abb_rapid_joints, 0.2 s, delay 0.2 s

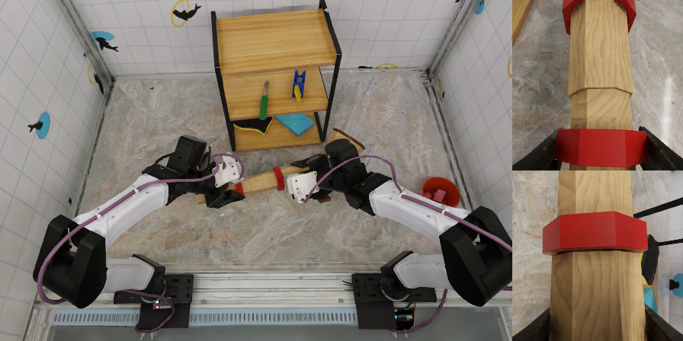R joints 33 74 35 0 -18 -75, 275 -70 124, 47 64 -61, 69 17 71, 54. L joints -27 74 42 -24 33 39, 233 84 124, 18 -70 -69, -97 -24 0, 52. Camera -179 5 951, 49 3 -87, 0 -100 -4
T_ROB_R: MoveAbsJ [33.0,73.9,35.1,-0.3,-17.6,-75.4], vmax, fine, tool0;
T_ROB_R: g_MoveTo 53.6;
T_ROB_L: MoveAbsJ [-27.4,73.8,42.1,-23.8,33.5,39.0], vmax, fine, tool0;
T_ROB_L: g_MoveTo 51.9;

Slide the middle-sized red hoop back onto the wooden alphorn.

T_ROB_R: MoveAbsJ [33.3,73.9,35.1,-0.7,-16.0,-75.6], vmax, fine, tool0;
T_ROB_R: g_MoveTo 40.7;
T_ROB_L: MoveAbsJ [-26.9,73.7,40.1,-21.2,34.1,36.9], vmax, fine, tool0;
T_ROB_L: g_MoveTo 73.7;
